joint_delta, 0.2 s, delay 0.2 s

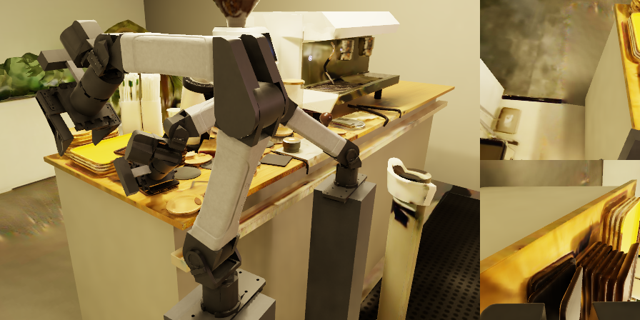R joints 56 146 124 -45 49 -31, 412 46 57, 77 -20 -60, 58 -14 80, 7. L joints 1 72 72 -40 1 1, 341 311 233, 77 0 -64, 0 -100 0, 74. Camera -338 736 481, 53 -77 -36, -82 -57 0

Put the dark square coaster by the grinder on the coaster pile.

R495507514492498502493
